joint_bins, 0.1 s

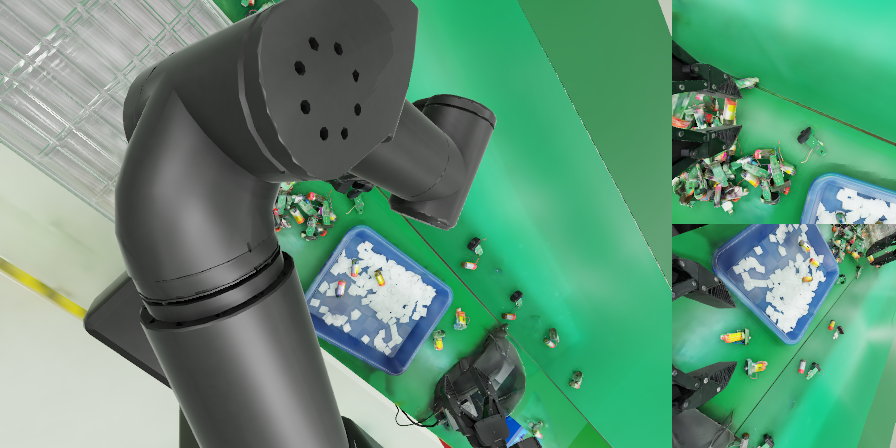R joints 59 -35 -29 -134 -6 21 50, 230 -292 95, 37 53 -76, 82 -57 0, 75. L joints -99 65 -124 -125 75 66 2, 292 304 78, 0 0 -100, -88 -48 0, 39. Camera 127 495 758, 13 -40 -91, 73 -58 36

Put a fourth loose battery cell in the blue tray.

128 128 128 128 128 128 128 177 131 125 131 127 141 129 141 0
